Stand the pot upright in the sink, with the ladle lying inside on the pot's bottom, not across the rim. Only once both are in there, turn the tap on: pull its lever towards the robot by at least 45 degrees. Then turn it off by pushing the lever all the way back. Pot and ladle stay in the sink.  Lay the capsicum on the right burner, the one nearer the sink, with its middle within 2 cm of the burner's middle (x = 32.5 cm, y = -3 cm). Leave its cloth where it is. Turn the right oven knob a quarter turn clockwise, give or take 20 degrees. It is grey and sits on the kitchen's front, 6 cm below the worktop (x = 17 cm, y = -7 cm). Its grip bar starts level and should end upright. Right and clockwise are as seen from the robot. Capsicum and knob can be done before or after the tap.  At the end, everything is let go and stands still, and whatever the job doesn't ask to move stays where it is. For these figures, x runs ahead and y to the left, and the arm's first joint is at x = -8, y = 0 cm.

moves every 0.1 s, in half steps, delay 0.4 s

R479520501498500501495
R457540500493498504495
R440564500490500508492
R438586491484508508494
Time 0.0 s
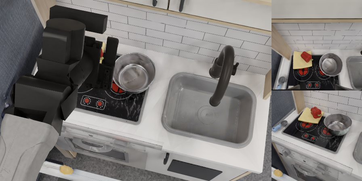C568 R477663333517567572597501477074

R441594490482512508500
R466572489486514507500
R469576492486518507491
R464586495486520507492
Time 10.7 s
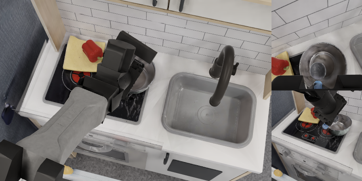C568 R491705343521577561584517449014

R523472532511488497490
R519474531511490497490
R514472528511488497490
R507470529511486497490
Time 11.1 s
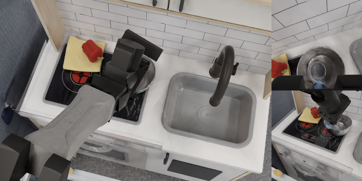C568 R494705344519576563586518452014

R508470527511488497490
R508472527509490496490
R510472525509494496490
R511474523509494496490
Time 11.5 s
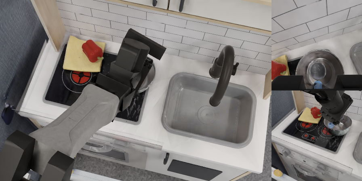C568 R495705345517575564587519455014

R511474523509494496490
R511474523507494498490
R510478519507496498490
R505486512
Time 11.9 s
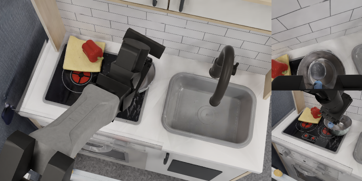C568 R495705346516574566588519457014

hold
hold
hold
hold
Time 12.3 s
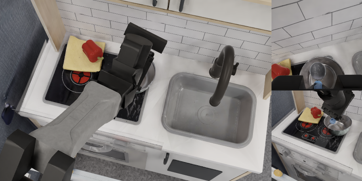C568 R497702349515571568589519460014

R503508505496500501490
R505516512491500502490
R506534510483500504490
R503546505476500504490
R502536500481500503490
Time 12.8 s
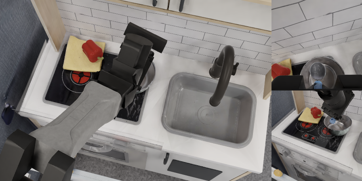C568 R497702349515571569590519460014

R502532499484502500490
R501526496485502501490
R501530496484502500490
R498528493484500500490
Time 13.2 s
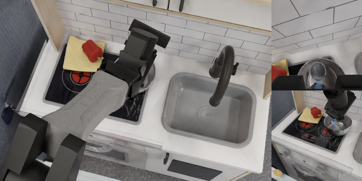C568 R498706351512577563589519459014

R498524493486500499490
R497520495488500497490
R497520495488500497490
R495522495486500499490
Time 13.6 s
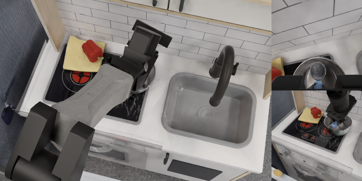C568 R498710351510582557589519458014

R494520492488500499490
R494514490490500498490
R494508492493500496490
R494506492493500496490
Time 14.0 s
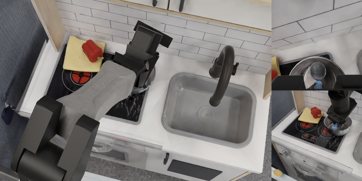C568 R498713350509584553589517457014

R493506494495500497490
R493506494
R493504494
R493506494
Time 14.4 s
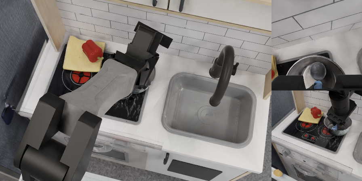C568 R498715350509586551588516456014

R493504494
R495504495
R497504495
R499504496
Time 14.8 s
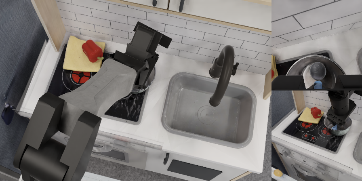C568 R498715350510586550589515456014

R499502496
R499502496
R499502498
hold
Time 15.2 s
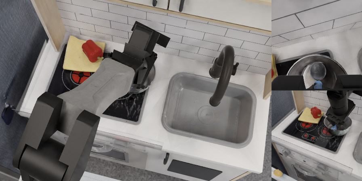C568 R498715350511586549589514456014

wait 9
R499502498500500502514
R499502498500500502509
R500502498500500500508
R500502498500500500495
hold
hold
hold
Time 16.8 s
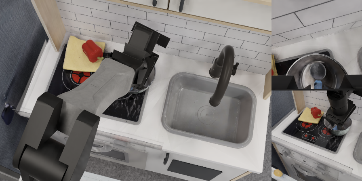C568 R498715349511587549589514456023

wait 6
R502472507505500497500
R505448512511502497500
R503434503517502496500
R499420494524502494500
R493424488532500494500
R493438486537502493500
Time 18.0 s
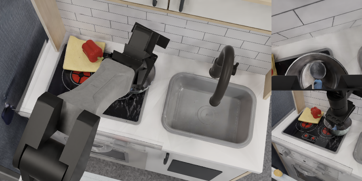C568 R497715349510587548589514456023

R488448499533494492500
R482450514527488490500
R477454527514478485504
R471462528503472480500
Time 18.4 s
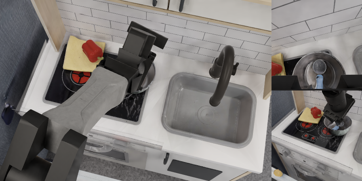C568 R497707348514580558589515458023

R460476519496466474506
R464478514495464470500
R470478513498466467505
R475478510499466463500
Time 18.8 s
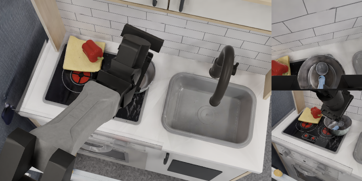C568 R495704348514573566592515464025

R480472524495468464505
R488468532491472469500
R496462540490478473500
R507462545497486479500
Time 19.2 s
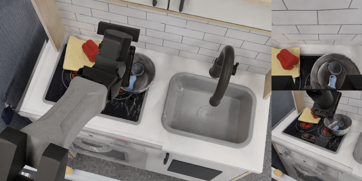C568 R487705349509575565598503482031

R506478524496490483500
R504490507491492487500
R502496500490494489500
R501492506492494490500
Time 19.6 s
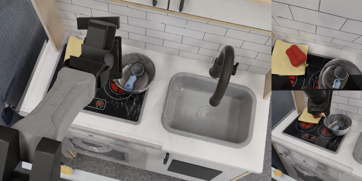C568 R483702353509578562599489499035

R501490506494494490500
R500490508494494490500
R504488509496494491500
R507486512498496491500
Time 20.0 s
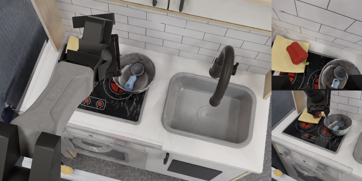C568 R483703351510582557599486502035

R509484515502498492500
R506482518502498492500
R506482518503498495500
R504482517503498495500
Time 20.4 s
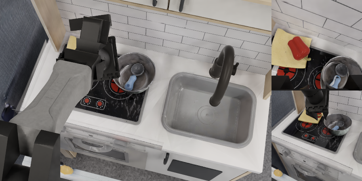C568 R482704348510584552599484506035

R504482517
R502486515
R502492509
hold
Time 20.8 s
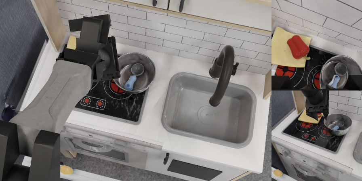C568 R483704349511584552598483507035

hold
hold
hold
hold
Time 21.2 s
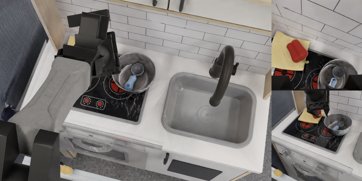C568 R483702351512583554598481507035

R503514497498500501500
R508530492
R508528492
R506534491
R504544484
R503552480493502504500
R502546476491502504500
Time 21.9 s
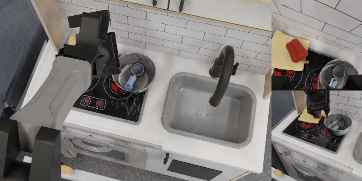C568 R484703351513584553598481507035

R503540478493502504500
R504536483
R504540483
R503542480
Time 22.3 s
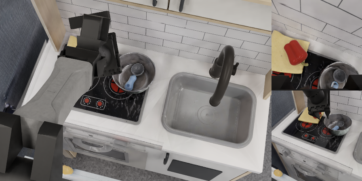C568 R484707352512584553598480508035

R502534482497500503500
R503524486500500502500
R504520484
R502520482
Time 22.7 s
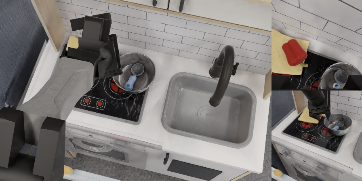C568 R484709353513583554598480508035

R501522480
R503522480
R503522480
R503520480
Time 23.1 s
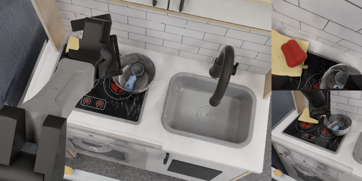C568 R484710353513583555598479508035

R500516484
R499506494
hold
hold
hold
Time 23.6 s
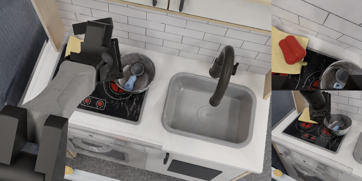C568 R485712351513584553598480507035

hold
R498498500502500500465
R500498500500500500465
R500498498500502500480
